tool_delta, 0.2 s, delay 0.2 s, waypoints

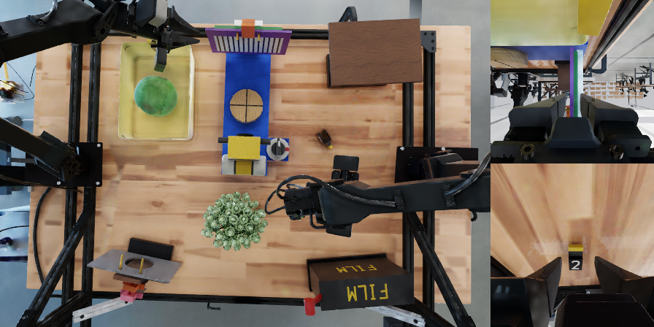R 241 675 -56, 38 92 -5, 12 1 99, 38. L -128 610 316, 89 45 -4, 4 0 100, 14. Camera 737, -2 100 3, 100 2 0

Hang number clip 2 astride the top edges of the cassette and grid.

R498497503499497500501 L500500501499500499499
